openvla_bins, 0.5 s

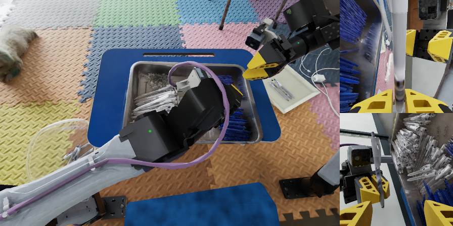R 213 -115 440, -90 43 10, 20 21 96, 47. L 151 -43 403, 69 -42 59, 34 -53 -78, 7. Camera 474, 5 -45 -89

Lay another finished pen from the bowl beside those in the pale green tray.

120 131 127 127 126 127 132 138 128 130 134 131 126 0
